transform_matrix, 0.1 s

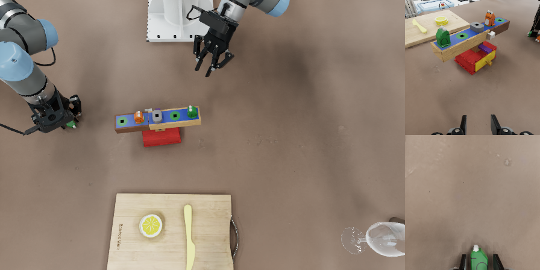R 456 -363 21, 0 1 -100, 50 -87 -1, 41. L 317 64 88, 54 -42 -73, -61 -79 0, 38. Camera 848 10 803, -39 5 -92, 5 100 4
right matrix: 0.869 0.495 -0.003 0.456 0.495 -0.869 0.013 -0.363 0.004 -0.013 -1.000 0.021; gripper: 0.041
left matrix: 0.581 -0.610 0.539 0.317 -0.446 -0.792 -0.417 0.064 0.681 0.002 -0.732 0.088; gripper: 0.038

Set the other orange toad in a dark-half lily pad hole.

right matrix: 0.868 0.496 -0.001 0.456 0.496 -0.868 0.014 -0.362 0.006 -0.013 -1.000 0.018
left matrix: 0.579 -0.611 0.539 0.317 -0.446 -0.791 -0.418 0.064 0.682 0.001 -0.731 0.088; gripper: 0.037
